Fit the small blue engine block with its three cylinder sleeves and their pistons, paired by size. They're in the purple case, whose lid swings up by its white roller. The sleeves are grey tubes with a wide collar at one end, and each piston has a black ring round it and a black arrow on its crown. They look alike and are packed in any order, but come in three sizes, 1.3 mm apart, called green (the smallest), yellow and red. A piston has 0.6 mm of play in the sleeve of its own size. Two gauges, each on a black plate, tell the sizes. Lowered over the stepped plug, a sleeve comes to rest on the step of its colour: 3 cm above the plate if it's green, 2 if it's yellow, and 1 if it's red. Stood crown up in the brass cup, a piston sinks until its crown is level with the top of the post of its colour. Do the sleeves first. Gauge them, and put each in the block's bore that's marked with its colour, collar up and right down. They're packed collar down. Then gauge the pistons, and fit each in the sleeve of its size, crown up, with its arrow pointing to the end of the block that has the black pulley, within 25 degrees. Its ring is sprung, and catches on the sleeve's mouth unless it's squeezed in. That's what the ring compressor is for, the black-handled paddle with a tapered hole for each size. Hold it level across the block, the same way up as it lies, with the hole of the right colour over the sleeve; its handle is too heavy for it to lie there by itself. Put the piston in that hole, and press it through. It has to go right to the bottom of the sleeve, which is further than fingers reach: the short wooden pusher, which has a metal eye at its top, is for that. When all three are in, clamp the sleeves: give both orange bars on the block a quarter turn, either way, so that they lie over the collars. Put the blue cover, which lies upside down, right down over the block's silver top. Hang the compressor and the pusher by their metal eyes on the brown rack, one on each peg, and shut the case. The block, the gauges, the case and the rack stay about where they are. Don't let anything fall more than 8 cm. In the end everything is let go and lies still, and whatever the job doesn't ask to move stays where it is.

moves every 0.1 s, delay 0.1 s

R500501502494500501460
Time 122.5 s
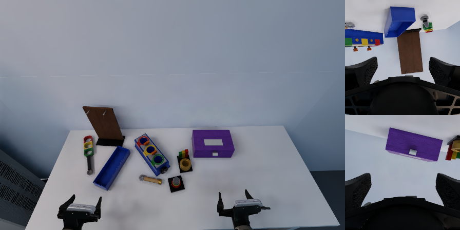C549 R568690307507526596403523501100 L416695301499537593401488504100

R500502504488500502460
R499501513478500504468
R498501521471500505487
R497502538468501506500
R496504550467501507500
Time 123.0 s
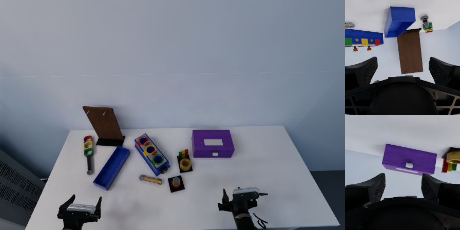C549 R568691313506551586402519496055 L416695301499537593401488504100

R494505562472503508500
R493506569476504508500
R492508572482505508500
R493509573486506508500
R493513563489506507500
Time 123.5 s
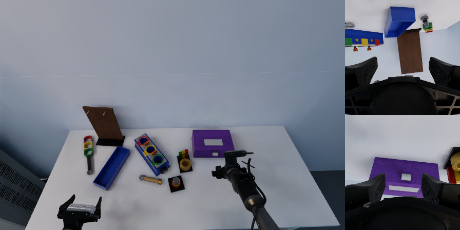C549 R565695341504580561401509495055 L416695301499537593401488504100

R494515555491506506500
R496516536492504504500
R497516522494503503500
R498510509496502502500
R499505504
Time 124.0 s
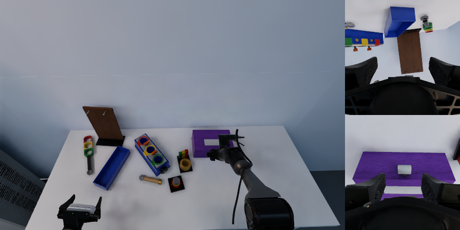C549 R563702360502586551400503500055 L416695301499537593401488504100

R499502501
hold
hold
hold
hold
hold
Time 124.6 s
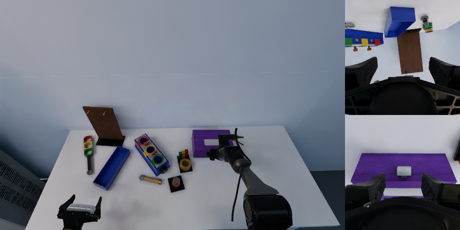C549 R563702360502587550400502501055 L416695301499537593401488504100

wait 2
R499510507
R499521514
R500525517
R500522518
R500511513503500500500
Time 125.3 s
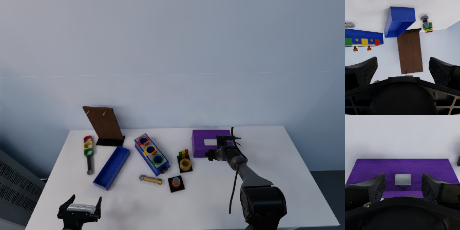C549 R563711363502588547400502501055 L416695301499537593401488504100

R500502509503500499500
R500498506503499499500
R500497505503499500500
R501497504503499499500
R501498504502499499500
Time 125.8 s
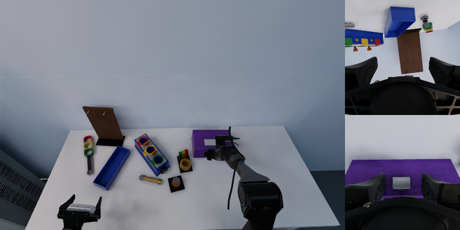C549 R562712365502588548400501501055 L416695301499537593401488504100

R501498502
hold
hold
R501499501501500500465
R501500500501500500465
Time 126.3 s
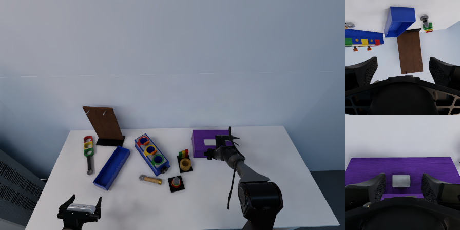C549 R562711365502587549400501501041 L416695301499537593401488504100

R501500500500500499479
R500500499500500500495
R500500499500500500495
R500500499500499500495
R500489504502499499505
R501478508503499499500
R502465517505500499500
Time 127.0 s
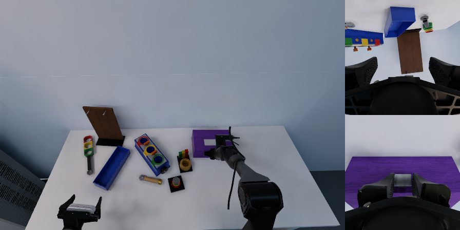C549 R562711366502587550400501501026 L416695301499537593401488504100

R502453525507500499500
R502450533509500499500
R503450538511499499500
R503456543511499499500
R503464543508499499500
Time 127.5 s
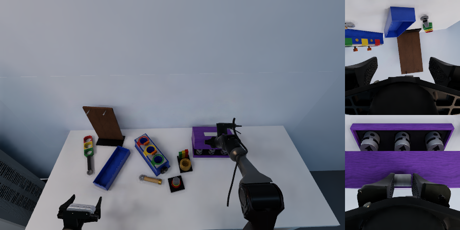C549 R562692378502581559400502502026 L416695301499537593401488504100

R503473542506500499500
R503478543505500499500
R503483545505500500500
R503487546505500500500
R503493547506499500500
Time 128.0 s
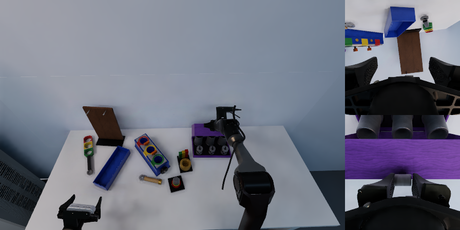C549 R562684396502575566400502502026 L416695301499537593401488504100

R503497548506499500500
R503503547505499499500
R503507546505500499500
R502508534504500499500
R501507524
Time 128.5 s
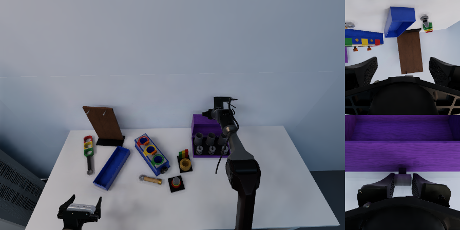C549 R562684416502568573400502502026 L416695301499537593401488504100

R501504512
R501502505
hold
hold
hold
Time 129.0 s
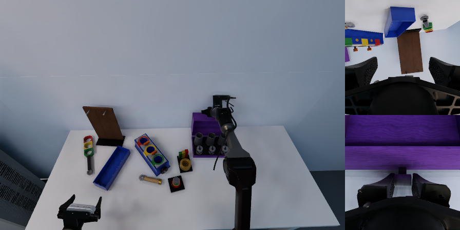C549 R562686421503567574400502502026 L416695301499537593401488504100

hold
R500500498499500500537
R500500499500500500537
R500500499500500500524
R500500499500499500506
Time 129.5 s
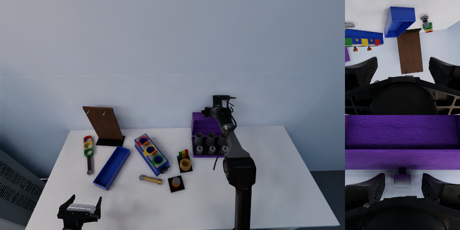C549 R562686421503567574400502502061 L416695301499537593401488504100

hold
hold
hold
R500491491
R500481482
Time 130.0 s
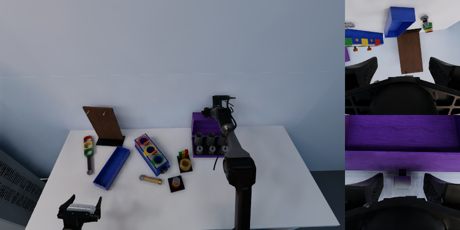C549 R562687420503568573400503501061 L416695301499537593401488504100

R499481470500498498500
R499484463499496496500
R498507453495496496500
R497527447490496497500
R497547455488500501500
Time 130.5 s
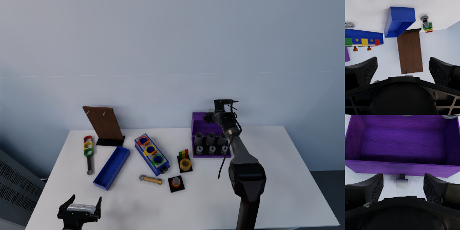C549 R562684405502572569400506497061 L416695301499537593401488504100

R496558467487503504500
R497560487490505505500
R497559501493505504500
R496549507496504503500
R496538507499502502500
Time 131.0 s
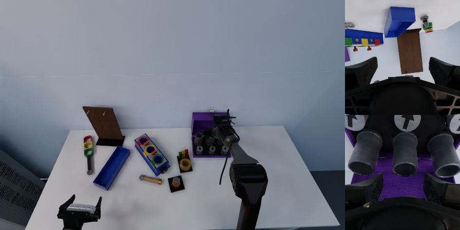C549 R563707394503582557400503500061 L416695301499537593401488504100

R497520505
R497509504
R497505503
R497505502
R498505501
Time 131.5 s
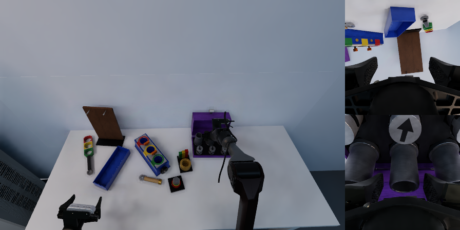C549 R563713395503583556400502502061 L416695301499537593401488504100

R498505501
R498504501
R498503500
R499502500
hold
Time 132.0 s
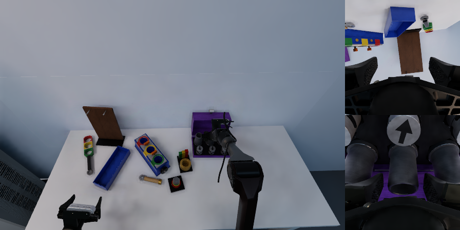C549 R562714396502583556400502501061 L416695301499537593401488504100

hold
hold
hold
hold
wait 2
R500500500499500500469 L500500500500500500478
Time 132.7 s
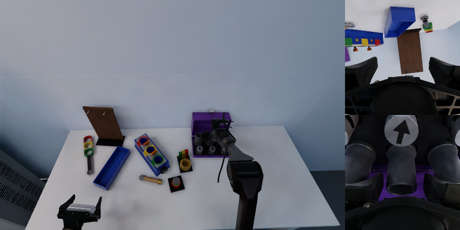C549 R562714396502583556400502501061 L416695301499537593401488504100

R500500500499500500469 L500500500500500500478
R500499500500500500482 L500500500500500500490
R500499500500500500488
R500499500500500500488
R500499500500500500488
R500492501
R500484501
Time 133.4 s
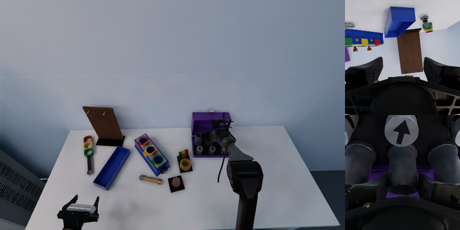C549 R562714396502583556400502501044 L416695301499537593401488504078

R500471501
R500460501
R499454489501507509490 L503500502494500497500
R499451479502514518490 L506500503488500494500
R496454471501520526490 L517497509480502489500
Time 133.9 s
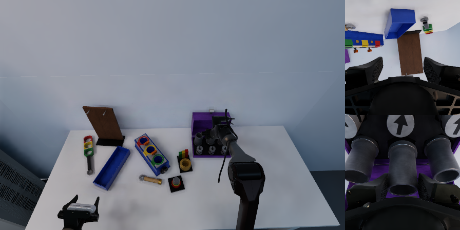C549 R562706393501585553400499504044 L416696301499541591401488505078

R495460466499523531490 L527495514474503483500
R490466468498523533490 L538493521471503479500
R486469471498522534490 L545493525470502477500
R483471476498520535490 L552492530470500475500
R481472480498519536490 L558492533471498474500
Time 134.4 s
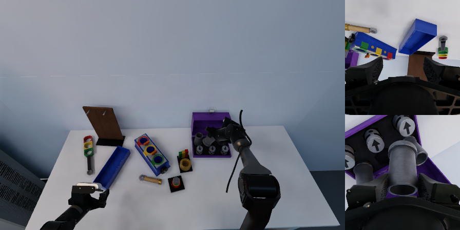C549 R559694379480583551418457537044 L430693310518572567402518507078

R479474483497517537490 L564491536472496472500
R478475486497516537490 L567491537473495471500
R476478487496515538490 L569490538474493471500
R475479488496515538490 L571491539474493471500
R475482488496514538490 L573488539475492471500
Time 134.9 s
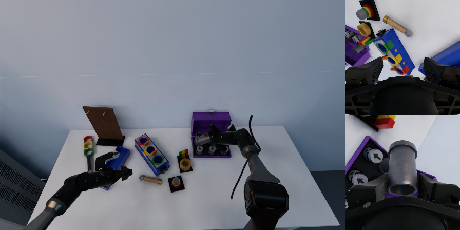C549 R549691371453571552459430558044 L456689327545580541417554486078

R475483488496514538490 L573488539476492471500
R478486487496513535490 L573488538476493471500
R481487487497512531490 L573487538476494471500
R488488491499509523490 L573487537477495471500
R493488494500507516490 L573487537478495471500
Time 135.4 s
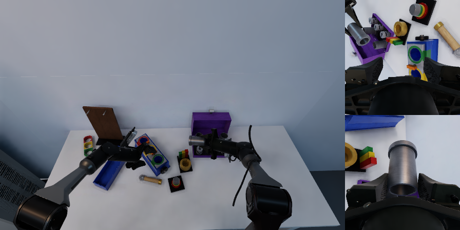C549 R540692365438554556501428570044 L480686346568569527443572461078

R497488497502503510490 L574487535478497470500
R499488497503501505490 L574487535478498469500
R499488498503500503490 L568488530480500471500
R499489498503500503490 L561489524483501474500
R499488498503500502490 L546491514488502480500
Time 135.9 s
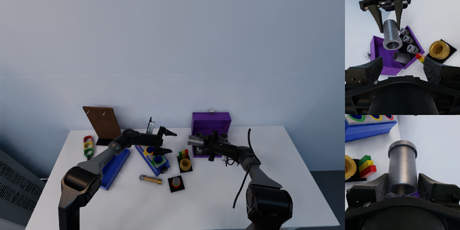C549 R539692364436550559511430571044 L507684364589543517476574438078

R499489498503499502490 L534493506491503486500
R499491499 L520493500495503491500
R499494499 L511492497497503494500
R500497500 L507492496499502496500
R500498500 L506493496499502497500
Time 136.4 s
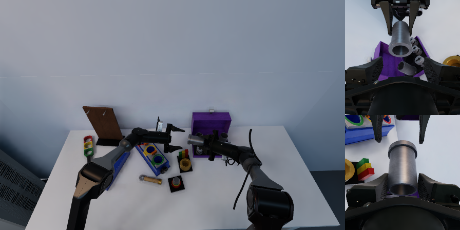C549 R538689364435547559511429569044 L516684369594532513485571431078

L505493496499502498500
L505493496500502498500
L504495496
L503498497
L502499498
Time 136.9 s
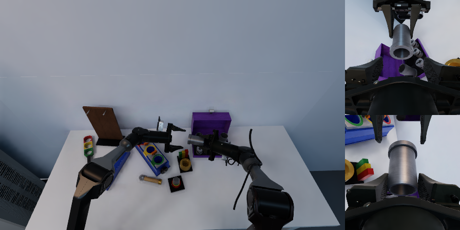C549 R538689364434547559512429569044 L517683368595530511486571431078

hold
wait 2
L510501501
L521502502501499499500
L524503501
L522504502
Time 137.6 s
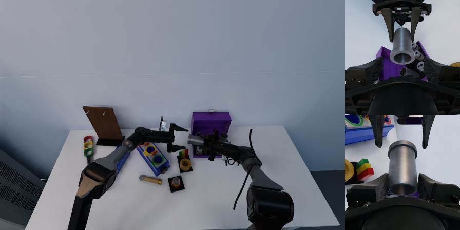C549 R538689364434547559512429569044 L522683367595529510485573433078

L513503504
L504502505
L499502505
L498502505
L498502505
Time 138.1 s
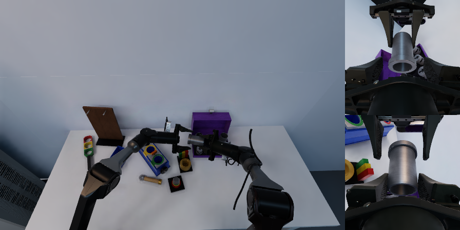C549 R538689364434547559512429569044 L526683367595528510486572432078

L498502505
L498501504
L499501503
hold
hold
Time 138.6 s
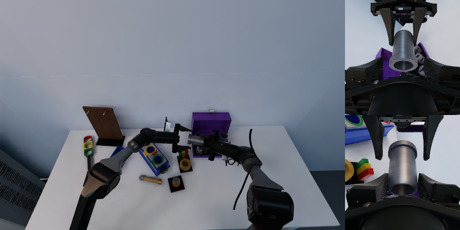C549 R538689364434547559512429569044 L526683368595528512487572432078

hold
hold
hold
L500500500500500500460
L500500500500500500460
L500500499500500500475
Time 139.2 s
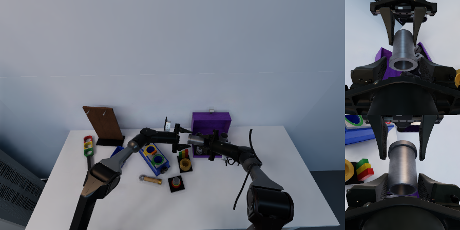C549 R539689364434547559512429569044 L526683368595529512487572432052

L500499500500500500487
L500500500500500500487
L500500500500500500487
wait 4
R500500500500500500524
R500500500500500500524
R500501500500500500515
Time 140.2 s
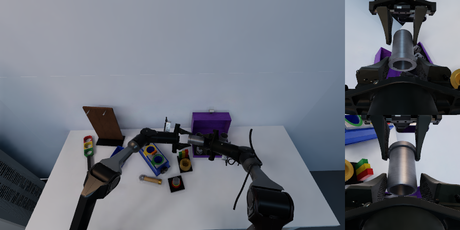C549 R538688364434546559512428569064 L526684368595530512486572432052

R501502501 L500497499
R501502501 L500495499
R501502501 L500496499
R501502501 L500496499
R508497493 L496494501506501503490
R516492486 L491491504512501506490
R517489478500499498500 L485488505522503512490
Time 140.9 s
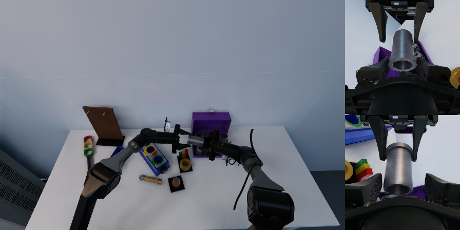C549 R540688363434546560512428568065 L526685368594531512485573433052

R514489472500498497500 L479485506531504517490
R496491467504491491500 L476488503534505520490
R480492464507484485500 L476490499534506522490
R471495468509480482500 L479495492533508523490
R469499474509480481500 L482499488532510524490
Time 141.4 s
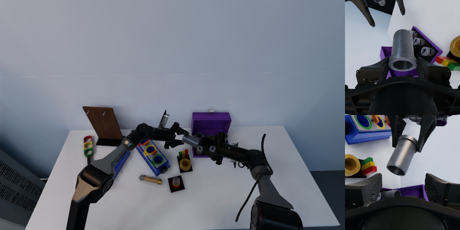C549 R542680354434548558499422563065 L518680367586548519460585466052

R476503481506484485500 L486503481531513525490
R484504487504489489500 L490504476530515525490
R492503493503494493500 L492507472529517524490
R497502497502497495500 L492508470529518524490
R499502499501499497500 L493510468528520524490
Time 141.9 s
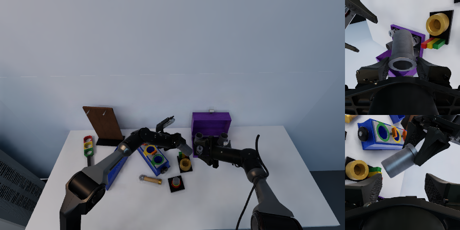C549 R534680348431553549476420554065 L513682354568569524427567514052

L494511467527521523490
L496512465526523523490
L496513464526524522490
L496514463525526522490
L496516464524526521490
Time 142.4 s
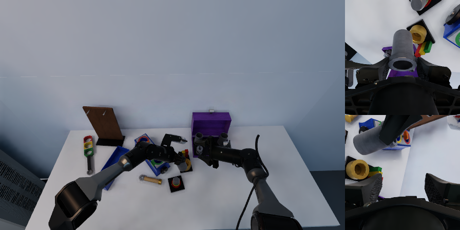C549 R534680348432554549475420554065 L511688339554580527422535552052

L494517471521524519490
L493518478519522518490
L495517490514515512490
L498516498510509506490
L500509503506504502490
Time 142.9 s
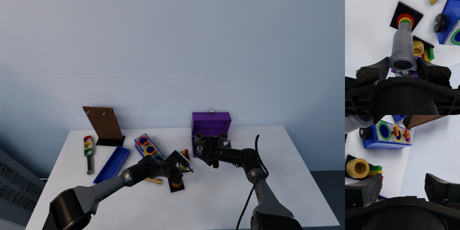C549 R535680348432554550475420554065 L507697327540587529437503577052

L502503503504502500490
L503500503503502500490
L503501503503502500490
L503501502503502500490
L503500502503501500490
L502501502
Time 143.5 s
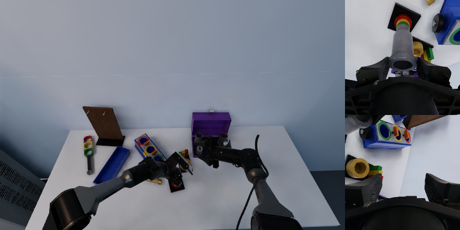C549 R535680348432554550475420554065 L507698328540586531439500579052

L502502501
L501502501
hold
hold
hold
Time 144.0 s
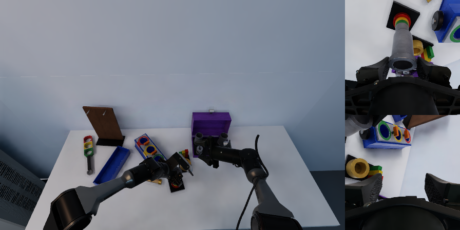C549 R535680348432554550475420554065 L508698328540586532439499579052

hold
L500502500
L500505499
L500507499499500499490
L500508499
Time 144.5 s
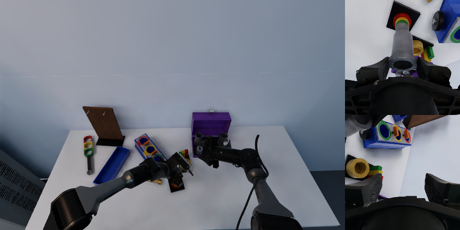C549 R535680348432554550475420554065 L508699328540585533439499579052

L499509500
L500509500
L500508500
L500508500
L500508500
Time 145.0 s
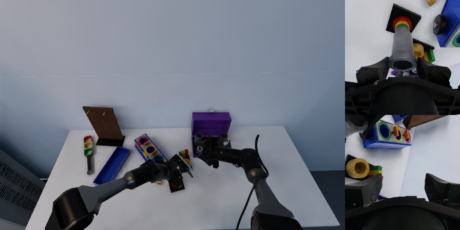C549 R535680348432554550475420554065 L508702328540586532439499579052

L500507500
L499508500
L499509500
L500508500
L500508500
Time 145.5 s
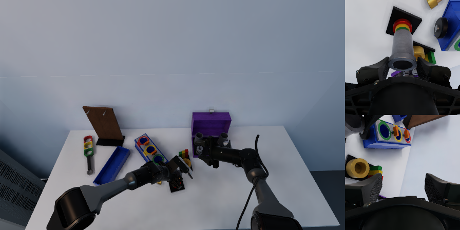C549 R535680348432554550475420554065 L508705328541585532439499579052

L500508500
L499508500
L498509499499500501490
L497508499
L497506499
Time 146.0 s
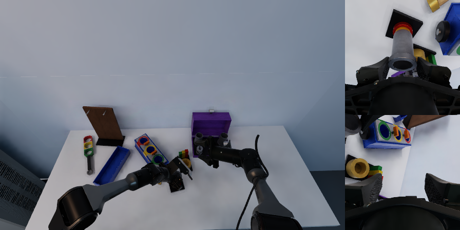C549 R535680348432554550475420554065 L508708328541586532439499579052

L496507498498501502490
L495509497498500503490
L495509497498500502490
L495508497498500502490
L495508497497500502490
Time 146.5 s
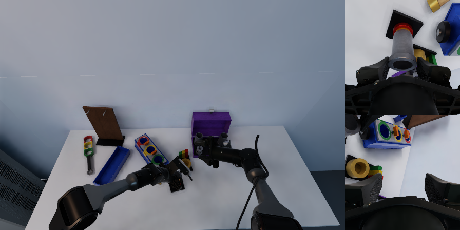C549 R535680348432554550475420554065 L508708328541585532439499579052

L495509497498500502490
L495508498498500502490
L495508498497500502490
L500500500500500500490
L500500500
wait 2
L499501500500500500523
